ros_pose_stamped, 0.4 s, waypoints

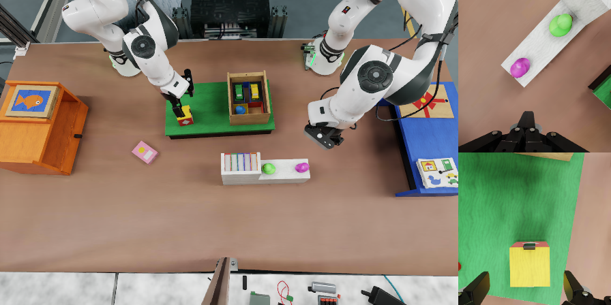R 360 -184 191, -2 10 -99, 97 23 0, 89. L 548 332 293, 0 0 -100, -70 -71 0, 0. Camera 853 32 1049, -32 -1 -95, 0 100 -1
right_pose: {position: {x: 0.3605, y: -0.1836, z: 0.1912}, orientation: {x: -0.621, y: -0.782, z: -0.034, w: 0.039}}
right_gripper: {position: 0.0894}
left_pose: {position: {x: 0.5482, y: 0.3321, z: 0.2929}, orientation: {x: -0.926, y: 0.378, z: 0.002, w: 0.001}}
left_gripper: {position: 0.0000}

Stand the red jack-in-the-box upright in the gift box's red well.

right_pose: {position: {x: 0.3615, y: -0.1838, z: 0.1615}, orientation: {x: -0.621, y: -0.782, z: -0.033, w: 0.039}}
